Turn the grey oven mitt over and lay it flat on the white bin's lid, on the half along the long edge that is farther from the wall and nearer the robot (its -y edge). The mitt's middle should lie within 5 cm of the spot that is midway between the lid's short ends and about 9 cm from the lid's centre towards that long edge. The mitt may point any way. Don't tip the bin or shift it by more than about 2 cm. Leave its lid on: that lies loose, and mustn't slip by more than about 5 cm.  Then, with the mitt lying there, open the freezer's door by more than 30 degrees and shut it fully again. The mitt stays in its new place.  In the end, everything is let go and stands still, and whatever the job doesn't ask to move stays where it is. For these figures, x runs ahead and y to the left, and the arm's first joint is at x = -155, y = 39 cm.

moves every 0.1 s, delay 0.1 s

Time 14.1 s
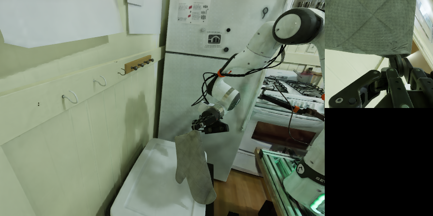C528 R546600400434501425561443445017e619494403

R520511481506481522490
R520513482506481522490
R518515484506481522490
R517516486506482522490
R516517488506483521490
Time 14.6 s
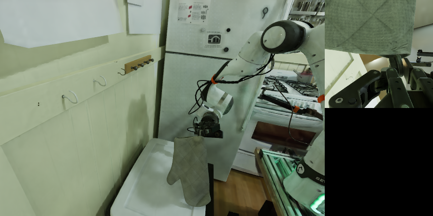C528 R552603394451492413584469455017e616502409

R515517490505483521490
R512517493505484519490e502530521
R510517495505484518490e506529522
R511519511506488513490
R512523526508492507490
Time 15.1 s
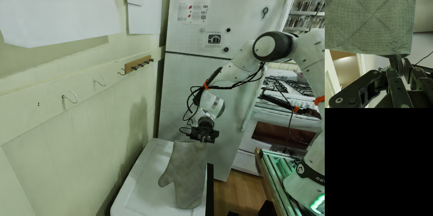C528 R555608390469489406595494469017e614511415

R514527538510495502490
R515530543512496499490e520518519
R515532542512496498490e522518519
R514536540513497497490
R512540540513498495490
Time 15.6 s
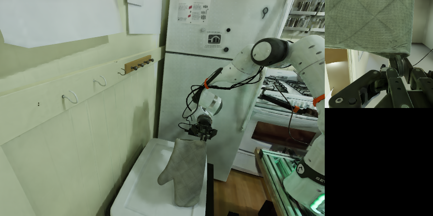C528 R560615402473497404596502473017e618517420

R510543539513498494490
R507538530511497494490e515520514
R507541528512497493490e515522514
R507544529512497493490
R508548532513498493490
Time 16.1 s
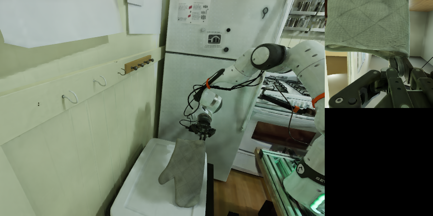C528 R563625414473509404596503473017e623523425

R506542526511498493490
R506545525511498493490e511524511
R506548525512498493490e511525510
R506551527513498493490
R505543523511499494490
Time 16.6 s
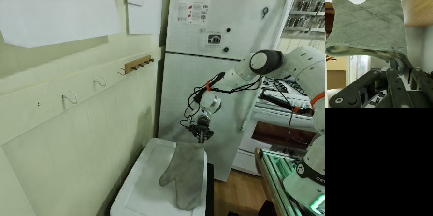C528 R565638423474521406596503474017e626530428

R504545522511499494490
R503548521512499493490e509525507
R504552522513499493490e510527507
R503544519511499494490
R502545518511500495490
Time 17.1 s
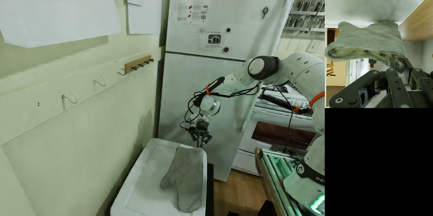C528 R567653429475533409597502475017e628537430

R502548518512500495490
R501550517513499495490e506525504
R500540514510499495490e508521504
R499537511509499496490
R499533511509500496490
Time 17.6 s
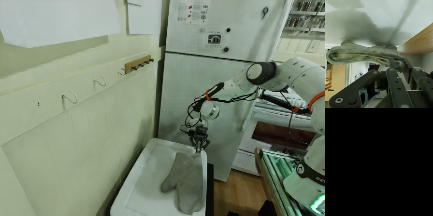C528 R569667433477543413597502475017e629544431

R499532511509501496490
R499528510508500496490e509514503
R498525509508500496490e510514503
R497522508507500496490
R498519508506501496490
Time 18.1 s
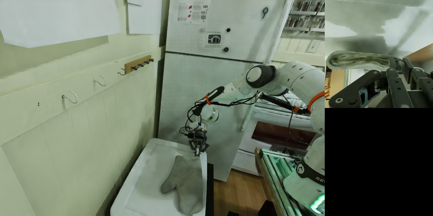C528 R569675434478549416597502476017e630549432

R498518507505501496490
R498517507506501496490
R497517507506501496490e509510502
R497515507506500496490e511510502
R497511506504501497490
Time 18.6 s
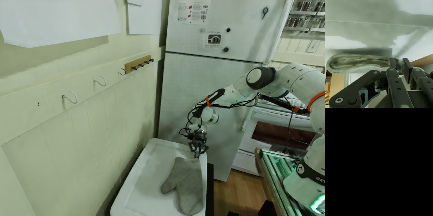C528 R569680435478552417597501476017e632551432

R498509507504501498490
R498507507503501498490
R497506508504501497490
R497505508504501497490
R497505508504501497490
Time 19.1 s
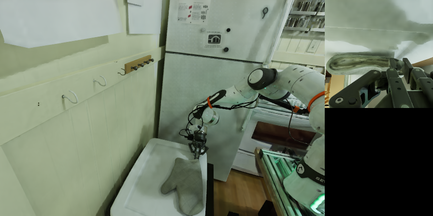C528 R569681434478552418597501476017e634553433

R497504507503501498490
R498503505
R499503503
R500502501
hold
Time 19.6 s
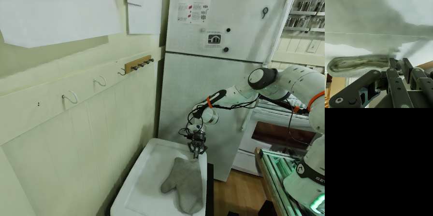C528 R569682436479555419597500475017e634553433

hold
hold
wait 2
R500499499500500500523
R500499499500500500523
R500499499500500500523
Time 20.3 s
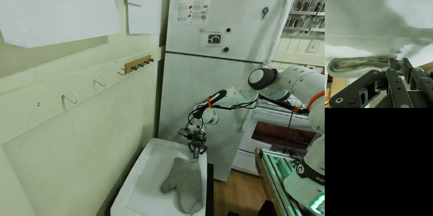C528 R569683437479555420597500474021e635553433

R500499498500499500514
R500498498499499500506
R500498498
R501499498
R501499498
R501499498
R501499498
hold
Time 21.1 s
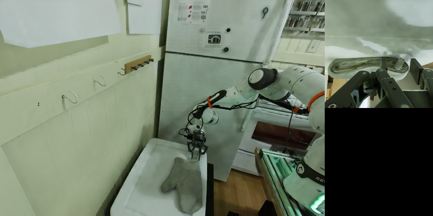C528 R568683436479555419597500474040e635553433

hold
R503490507501500500500
R505482514503501500500
R508472521509504498500
R511464526515507496500
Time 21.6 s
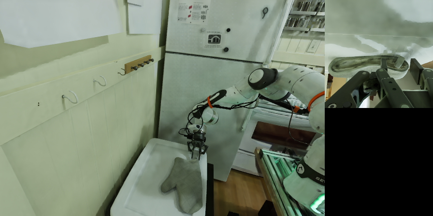C528 R568682438479556420597500474040e635551433

R515456527520509493500
R520449524523511491500e523407488
R525442522524511490500e521401480
R529439521525511489500
R534436522525511488500
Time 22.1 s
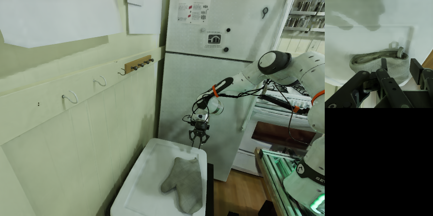C528 R570669452475575438593501464040e639531431

R537435523525510487500
R540432525525510486500
R542431527525510485500
R545430529525510484505
R546430530525509484505
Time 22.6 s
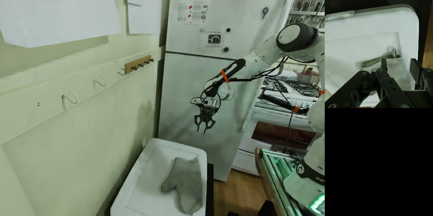C528 R578647465481592465588501453041e640504419

R546430529525508484505
R545430529525508485500
R545431528524507485500
R545431527524507485500
R546432526524506486500
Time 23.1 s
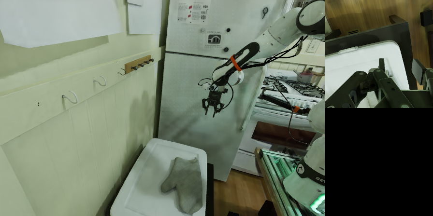C528 R592623480498600494585499447047e638486401

R545432525523505486500
R546433522523504487506
R546433521523503487506
R548434517523502487506
R548434515523501487500
